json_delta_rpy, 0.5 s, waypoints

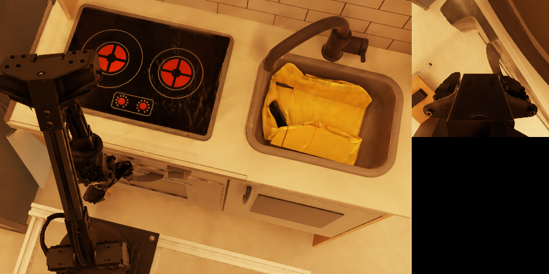R 137 45 -129, 8 5 -100, 79 -61 4, 56. Camera -10 -163 796, 28 6 -96, 21 -98 0

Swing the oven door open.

{"arm": {"position": {"x": 2.7, "y": 1.7, "z": -17.6}, "rotation": {"roll": -0.1, "pitch": -0.7, "yaw": 0.2}, "grip": 1.00}}
